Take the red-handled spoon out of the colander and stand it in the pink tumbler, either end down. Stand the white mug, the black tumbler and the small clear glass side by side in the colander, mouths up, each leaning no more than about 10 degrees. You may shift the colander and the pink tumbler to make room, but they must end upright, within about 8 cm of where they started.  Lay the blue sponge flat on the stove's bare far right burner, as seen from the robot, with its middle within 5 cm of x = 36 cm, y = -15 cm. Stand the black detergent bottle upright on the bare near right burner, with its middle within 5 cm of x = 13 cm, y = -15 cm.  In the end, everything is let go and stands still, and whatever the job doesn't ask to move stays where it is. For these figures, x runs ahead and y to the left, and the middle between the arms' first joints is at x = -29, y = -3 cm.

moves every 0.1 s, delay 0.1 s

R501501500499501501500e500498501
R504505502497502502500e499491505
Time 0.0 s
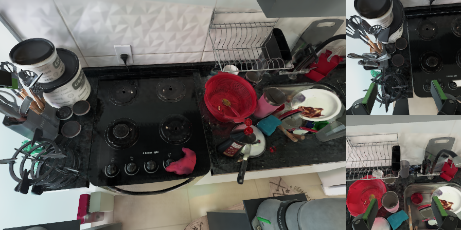C561 R643579335492553584600500510090e612552171 L406582310496587549600501507091e400537159

R508510503494504505500e499481511
R513517506490507508500e497469520
R519522508486511510500e496457530
R525528511482514512500e495445542
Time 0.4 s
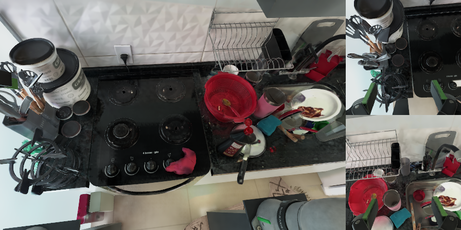C561 R644582335492556582600506506090e611548173 L406582310496587549600501507091e400537159

R528535513478517514500e494437554
R530541515475519515500e494432567
R530547518473521516500e494431580
R529552521472523516500e495433592
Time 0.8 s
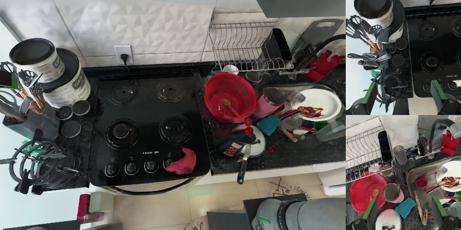C561 R650594339494571570596522485090e610532188 L406582310496587549600501507091e400537159

R526558523471524516500e496438603
R523565525470525516500e497446613
R519571525470526516500e498456620
R514576526470527515500e500468625
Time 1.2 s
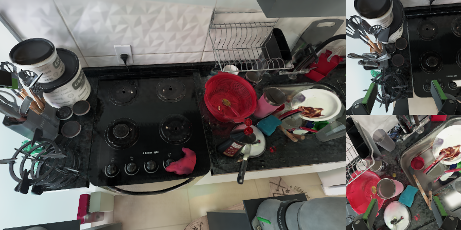C561 R654611344495586550585531457090e609517213 L406582310496587549600501507091e400537159

R509581525470527514500e501481626
R504585523471527513500e503494625
R500588520472527512500e504506621
R496589516474526512500e505517614
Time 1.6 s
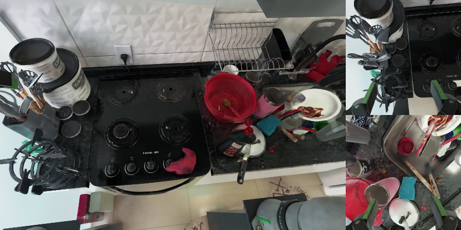C561 R654632349493595529568526431090e609512241 L406582310496587549600501507091e400537159

R491588512476524511500e507525604
R489583509478523511500e508531593
R486576507480521509500e506534581
R484567505483518508500e505534568
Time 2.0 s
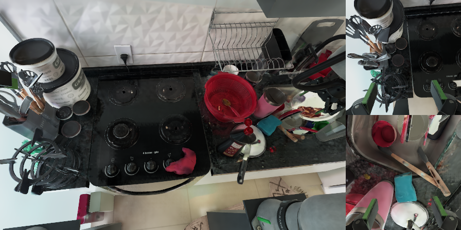C561 R650661349487599506545511411090e610518272 L406582310496587549600501507091e400537159

R485556504486516507500e505532555
R487543503489513506500e504526541
R491527504492509504500e503519527
R495512506496506503500e502511514
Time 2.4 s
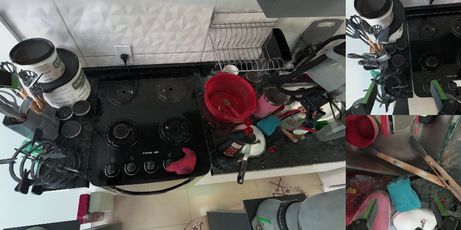C561 R646678348483598495533501406090e611526286 L406582310496587549600501507091e400537159

R497502507498504503500
R497496506500503503500
R497494505500502503500
R497495504500502503500
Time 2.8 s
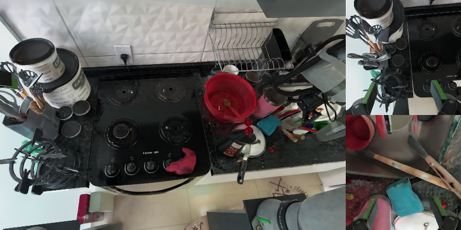C561 R646679349482598494531499405090e612528289 L406582310496587549600501507091e400537159

R497495503500502503500
R498496503
R499497502
R499498501
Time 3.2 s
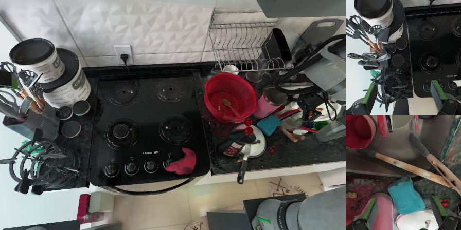C561 R646679350480598494530500405090e612528289 L406582310496587549600501507091e400537159

R498499500
R498499500
hold
hold
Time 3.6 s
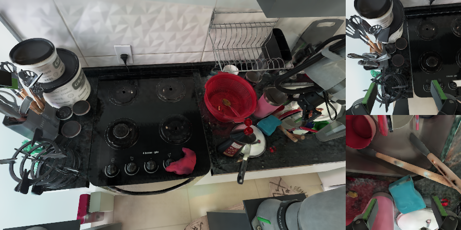C561 R645678350480598494530500404090e612528289 L406582310496587549600501507091e400537159

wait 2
R495507498499501503495
R490516498498502505495
R484529497497503509495
R482542498496503512500
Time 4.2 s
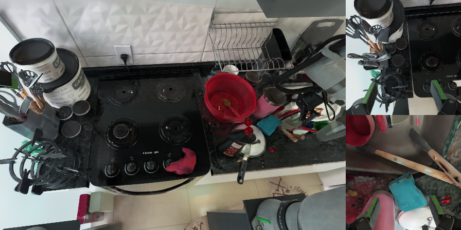C561 R642680349475597493526500404085e613530291 L406582310496587549600501507091e400537159

R486545499497501509500
R491544500498500506500
R495537501499499503500
R497530501
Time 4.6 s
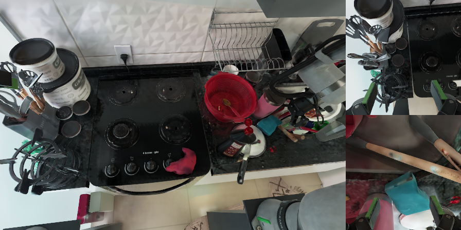C561 R637689348467594491523499403085e615534295 L406582310496587549600501507091e400537159

R501521502
R504514502502497499500
R506510503502497498500
R506508502502498498500
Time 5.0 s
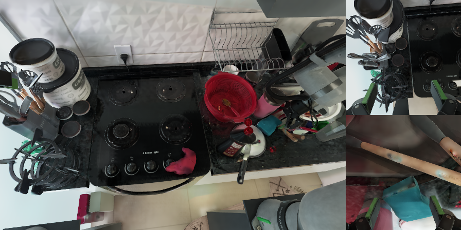C561 R635693348465593490523499403085e616537298 L406582310496587549600501507091e400537159

R506508502502498498500
R506509501502498498500
R506508501501498498500
R504507500
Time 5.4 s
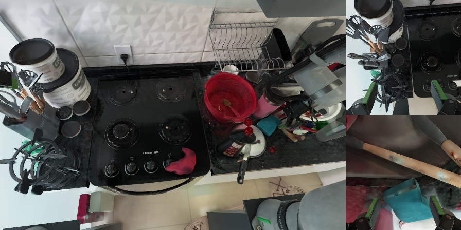C561 R636694348465593491524500403085e617538299 L406582310496587549600501507091e400537159

R502505501
R501502501
hold
hold
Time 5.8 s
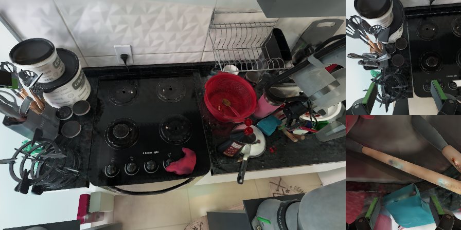C561 R637696348466594491525500403085e617539300 L406582310496587549600501507091e400537159

hold
hold
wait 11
R500499499500500500460
R500499499500500500460
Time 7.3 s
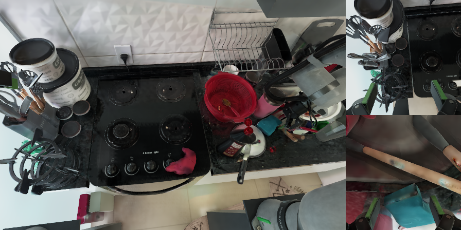C561 R637696349467594491525500403083e617539300 L406582310496587549600501507091e400537159

R500499499500500500460
R500499499500500500460
R500499498500500500460
R500499498500500500460
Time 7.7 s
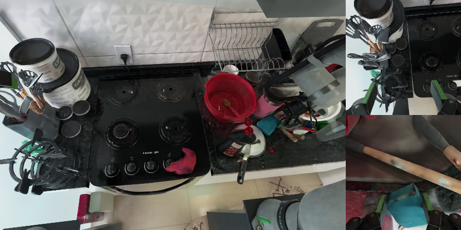C561 R637696349467594491525500403063e617539300 L406582310496587549600501507091e400537159

R500499498500500500460
hold
hold
hold
hold
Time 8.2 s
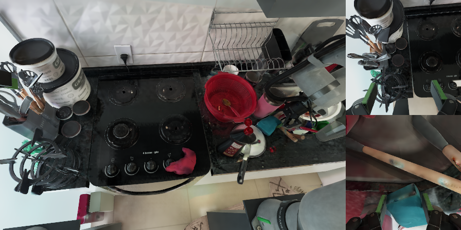C561 R637696348466594491525500403063e617539299 L406582310496587549600501507091e400537159

R503494493
R505489486
R508476480
R508465477
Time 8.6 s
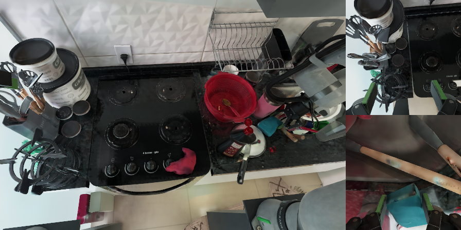C561 R638694346467594492524500403063e616536297 L406582310496587549600501507091e400537159

R506463481
R502465487
R498475492
R497486495
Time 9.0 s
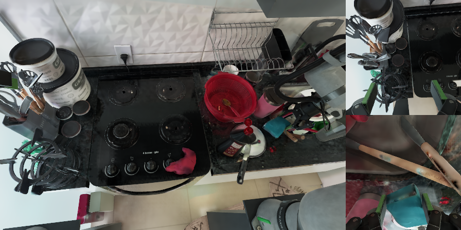C561 R641684342467594494524502403063e616531292 L406582310496587549600501507091e400537159

R497494496
R498498496
R499499497
R500498498
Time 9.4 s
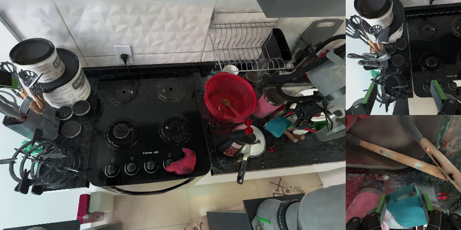C561 R640683341467594493525502403063e615529290 L406582310496587549600501507091e400537159

R500498499
hold
R501498502
R501499503
